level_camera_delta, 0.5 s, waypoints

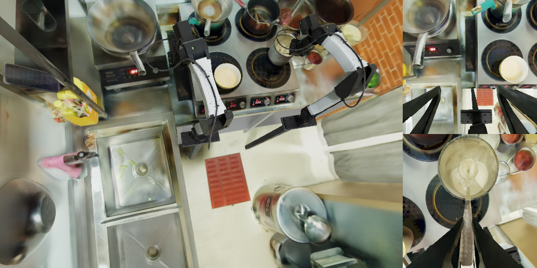R 578 857 670, 4 95 31, 99 1 -17, 16. L 3 737 499, -9 89 45, 98 0 19, 98. Camera 1382, 10 97 23, 100 -10 0

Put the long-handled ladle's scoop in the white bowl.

R497402479507501502484
